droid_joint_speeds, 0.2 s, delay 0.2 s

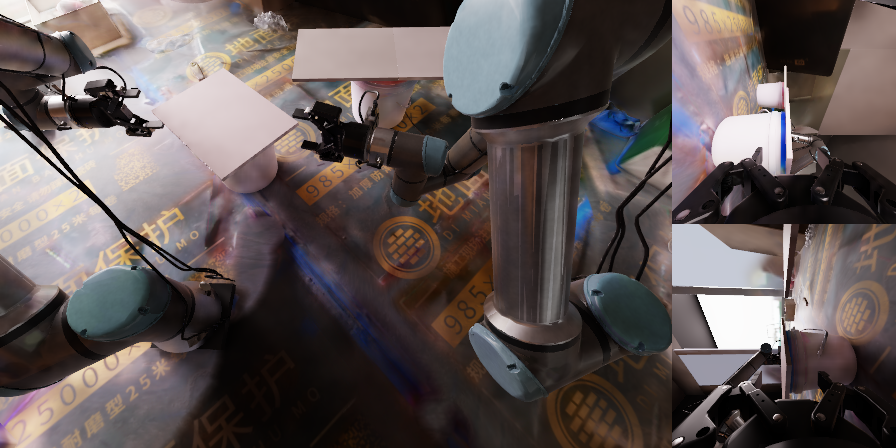R joints 112 -47 124 -252 -40 -93, 389 140 197, 30 95 -6, -2 -5 -100, 88. L joints 118 -54 91 -37 -155 270, 451 499 197, 5 -100 0, 0 0 100, 87. Camera -64 32 651, 43 3 -90, 2 -100 -2

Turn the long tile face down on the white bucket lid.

[-0.04, -0.01, 0.05, -0.03, 0.04, -0.01, 0.00, 0.03, 0.02, -0.03, 0.02, 0.03, 0.00, 0.00]
